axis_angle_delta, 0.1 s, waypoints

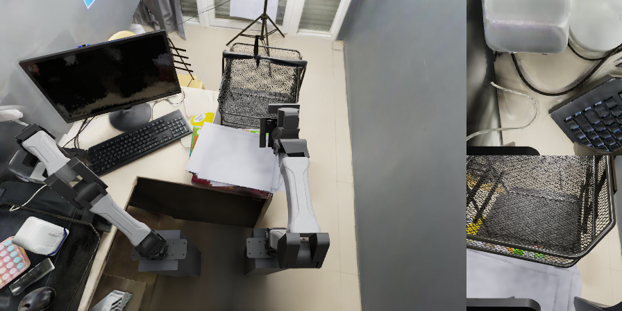R 334 -213 217, 73 0 -68, 0 -100 0, 74. L 275 507 87, -3 7 -100, 99 -14 -4, 74. Camera -121 -48 984, 46 -2 -89, -2 -100 1

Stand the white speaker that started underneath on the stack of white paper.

right position: 0.0 0.0 0.0; rotation: 0.30 0.89 0.35 0.1
left position: -0.2 1.2 -1.2; rotation: -0.41 -0.72 -0.56 2.4; gripper: 7.4
